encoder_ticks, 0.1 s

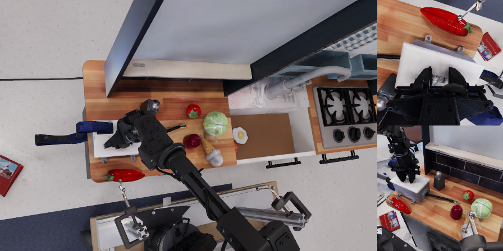R joints 23 2 35 -1 53 6, 236 97 180, 0 -1 -100, -30 95 -1, 25. Camera 158 247 800, 15 -43 -89, -10 -90 42
2308,2072,2447,2034,2647,2116,25

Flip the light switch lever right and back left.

2348,2084,2430,2041,2658,2135,24
